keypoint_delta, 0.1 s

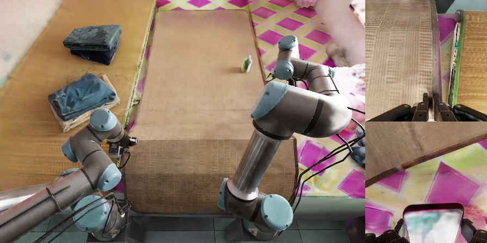R 570 868 729, 43 89 -16, 34 1 94, 83. L -266 878 434, 0 98 18, -100 -1 2, 9. Camera 1053, -1 84 54, 100 1 0

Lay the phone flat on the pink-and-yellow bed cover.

R564509408474495507487496406 L500500500509500500491500500
